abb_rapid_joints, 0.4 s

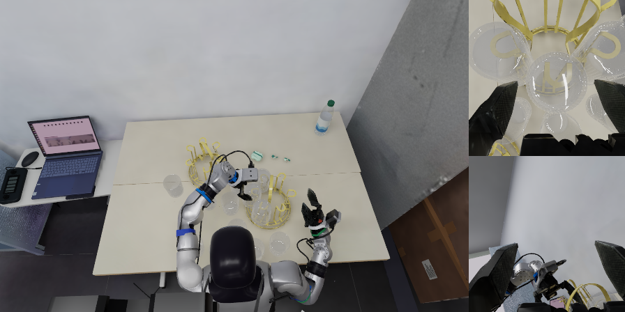R joints 3 -23 -37 -17 91 21 51, 238 -254 280, 58 33 74, 79 -45 -42, 81. L joints -104 22 -70 43 -41 36 -73, 336 -72 181, -8 -60 -80, -99 13 1, 81. Camera -129 -6 1128, 55 -1 -83, -6 -100 -3
T_ROB_R: MoveAbsJ [3.4,-23.3,-37.3,-16.9,91.2,21.1,50.9], vmax, fine, tool0;
T_ROB_R: g_MoveTo 81.3;
T_ROB_L: MoveAbsJ [-104.3,21.9,-70.5,42.9,-40.6,35.9,-72.8], vmax, fine, tool0;
T_ROB_L: g_MoveTo 81.2;

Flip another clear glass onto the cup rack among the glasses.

T_ROB_R: g_MoveTo 81.8;
T_ROB_L: MoveAbsJ [-107.4,32.9,-69.4,38.4,-41.5,36.5,-79.0], vmax, fine, tool0;
T_ROB_L: g_MoveTo 81.8;
